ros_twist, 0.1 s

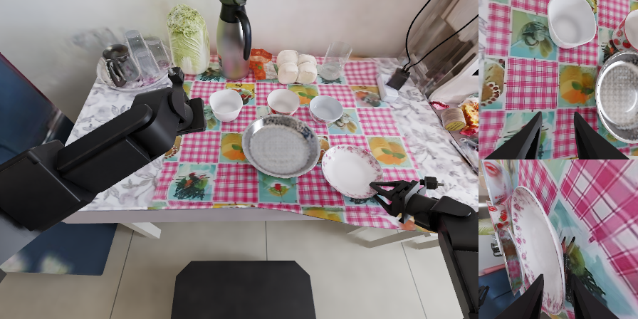R 444 -364 29, 65 50 -57, -45 -35 -82, 29. L 570 127 163, 47 -23 -85, 0 -97 26, 34. Base. Camera 218 25 591, 50 -1 -87, 0 -100 1

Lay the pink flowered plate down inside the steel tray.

right_twist: {linear: {x: -0.001, y: 0.004, z: -0.002}, angular: {x: 0.00, y: 0.00, z: 0.00}}
right_gripper: {position: 0.029}
left_twist: {linear: {x: 0.000, y: 0.000, z: 0.000}, angular: {x: 0.00, y: 0.00, z: 0.00}}
left_gripper: {position: 0.034}
cmd_vel: {linear: {x: 0.000, y: 0.000}, angular: {z: 0.00}}
